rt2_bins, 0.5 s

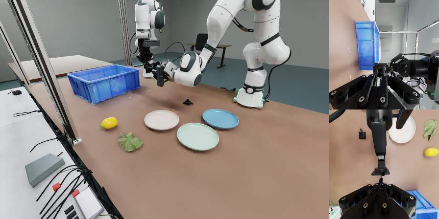R 428 -75 256, 2 0 -100, 100 0 2, 1. L 432 -15 245, 1 -100 0, 0 0 100, 18. Camera 1082 696 479, -64 -59 -49, -67 74 0

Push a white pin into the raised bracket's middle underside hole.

0 128 129 128 129 128 127 255 128 128 128 128 128 128 255
